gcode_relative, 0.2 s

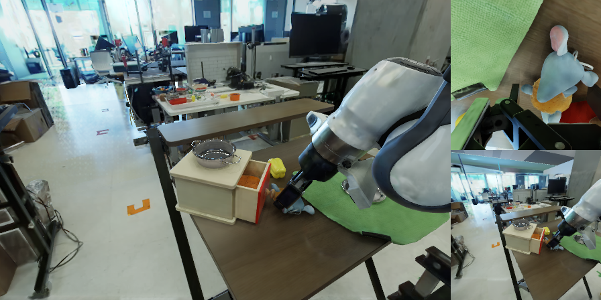R 609 180 21, 39 23 -89, -50 87 0, 76. Camera 268 455 369, 83 -30 -46, -36 -93 -3

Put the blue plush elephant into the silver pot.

G91 G1 X0.9 Y0.2 Z-0.8
